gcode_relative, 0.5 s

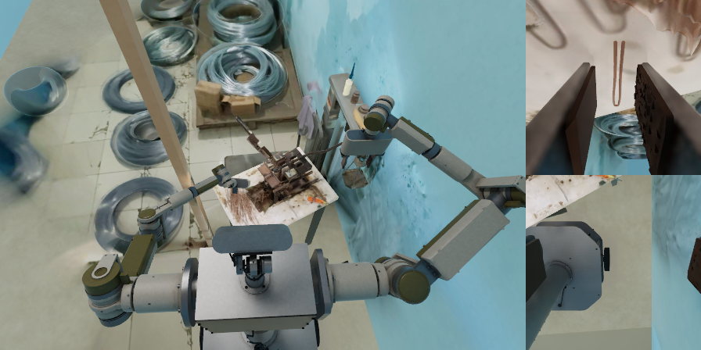R 429 -380 502, 2 0 -100, -1 -100 0, 84. L 671 80 22, 54 -9 -83, 16 99 -1, 21. Camera -177 -5 1393, 54 -3 -84, -5 -100 0

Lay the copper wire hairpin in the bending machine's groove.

T2 G91 G1 X0.4 Y-0.3 Z-2.7 A-0.2 B0.0 C0.2 S20.2
